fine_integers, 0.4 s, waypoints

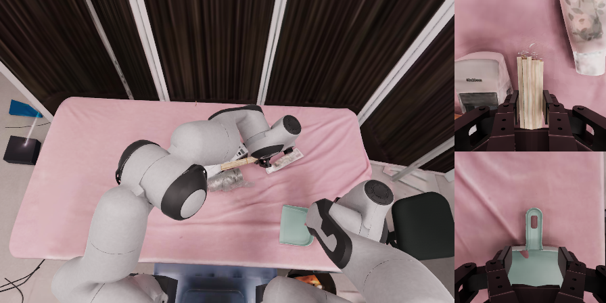R 267 -383 129, 0 0 -100, -99 12 0, 51. L 540 -130 45, 10 23 -97, -91 -38 -19, 24. Camera 25 -26 1077, 46 2 -89, 7 -100 2
26711,-38327,12853,20816,-23459,-10,5092,54014,-13007,4517,-24137,15852,608,2417

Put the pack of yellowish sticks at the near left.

26719,-38332,12860,20816,-23460,-7,5068,53340,-12733,8996,-24209,15942,877,44
